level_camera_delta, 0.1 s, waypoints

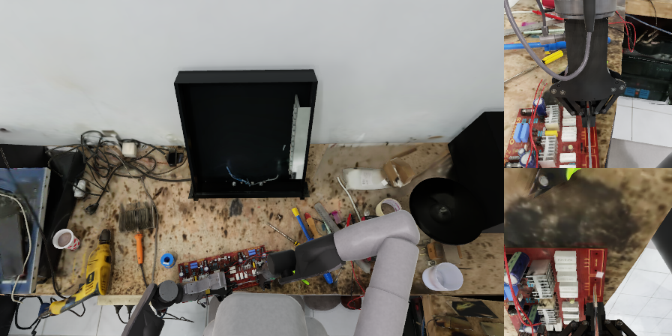R 22 1176 147, -27 96 -7, 22 -1 -98, 2. L -63 1172 128, 76 63 17, 22 0 -98, 2. Camera 1221, 0 89 45, 100 0 0

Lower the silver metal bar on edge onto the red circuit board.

R499510502500501500498 L499510502500499500498
